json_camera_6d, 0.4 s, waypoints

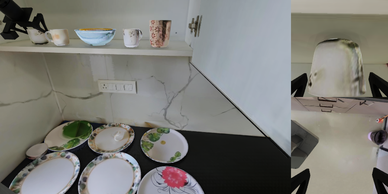R 403 221 69, 20 77 61, 98 -12 -17, 89. L -478 -288 630, 9 27 96, -99 -6 11, 89. Base. Head 45 28. Camera 715, 0 -89 -46
{"right": {"position": [0.403, 0.221, 0.069], "rotation": [0.062, -0.630, 0.774, 0.978, -0.115, -0.172], "gripper": 0.089}, "left": {"position": [-0.478, -0.288, 0.630], "rotation": [-0.087, 0.962, -0.260, -0.992, -0.060, 0.110], "gripper": 0.089}, "base": [0.000, 0.000, 0.000], "head": [0.782, 0.483]}

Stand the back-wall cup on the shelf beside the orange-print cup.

{"right": {"position": [0.403, 0.221, 0.069], "rotation": [0.062, -0.630, 0.774, 0.978, -0.115, -0.172], "gripper": 0.089}, "left": {"position": [-0.479, -0.287, 0.627], "rotation": [-0.086, 0.960, -0.267, -0.993, -0.060, 0.104], "gripper": 0.090}, "base": [0.000, 0.000, 0.000], "head": [0.781, 0.483]}
